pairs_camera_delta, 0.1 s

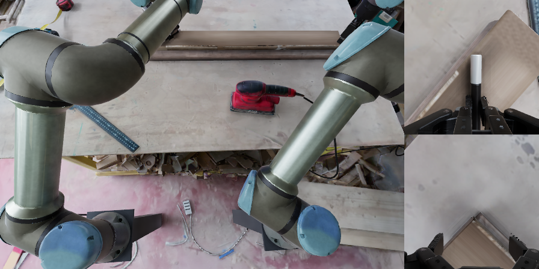R 635 -435 875, -3 35 94, -71 65 -26, 88. L -145 -447 875, -2 35 94, -67 -70 24, 13. Camera 758, 2 -35 -94

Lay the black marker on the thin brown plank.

R: position x=+0 y=+0 z=+0 | L: position x=+0 y=+0 z=+1 grip=+27
